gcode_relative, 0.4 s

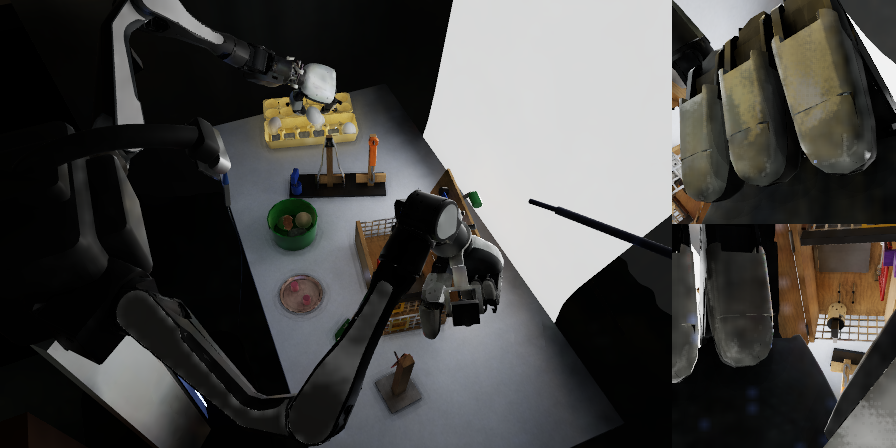R 427 -314 283, -49 -31 -81, -81 -17 56, 89, tips 28 131 69, 32 14 79, 22 72 5, 35 72 -11, 51 70 -24. L 453 433 131, -13 -20 -97, 95 -30 -6, 37, tips 36 -102 73, 37 -39 75, 19 -71 12, 34 -70 -2, 41 -78 -26. Camera 122 -570 1023, 22 56 -80, 93 -37 0

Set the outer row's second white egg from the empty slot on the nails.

T1 G91 G1 X0.0 Y0.0 Z0.0 A0.0 B0.0 C0.0 S94.3
T2 G91 G1 X23.5 Y-59.1 Z40.7 A-9.7 B-7.4 C-1.2 S19.5
